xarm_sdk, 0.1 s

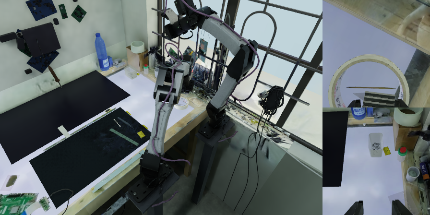R 368 -220 406, 81 0 -58, 1 -100 1, 20. L 247 -256 95, 18 -34 -92, -89 -46 -1, 22. Camera -330 493 856, 52 -51 -69, -70 -72 0
right.set_servo_cartesian([368.3, -220.2, 406.4, 179.4, -54.5, 1.0])
right.set_gripper_position(186)
left.set_servo_cartesian([247.4, -256.4, 95.0, -179.5, -22.7, -63.1])
left.set_gripper_position(210)

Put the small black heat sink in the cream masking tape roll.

right.set_servo_cartesian([368.2, -220.2, 406.6, 179.4, -54.5, 0.9])
right.set_gripper_position(187)
left.set_servo_cartesian([250.3, -246.3, 63.7, -180.3, -16.5, -61.5])
left.set_gripper_position(149)
